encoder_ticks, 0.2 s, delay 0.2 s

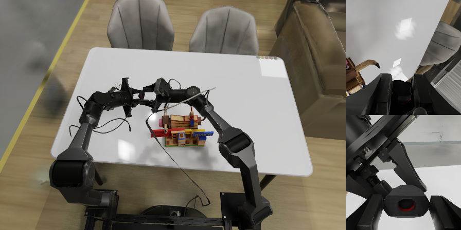R joints 33 129 -116 77 45 -84, 408 171 237, 11 96 -26, 99 -12 -3, 49. L joints 3 92 -72 -47 45 -61, 411 198 230, 62 -47 -63, 75 10 66, 20. Camera -101 13 960, 51 4 -86, 7 -100 0
2427,3511,725,2923,2561,1089,49,2082,3097,1227,1510,2556,1359,20

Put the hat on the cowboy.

2427,3511,725,2923,2561,1089,66,2082,3093,1227,1510,2556,1365,0
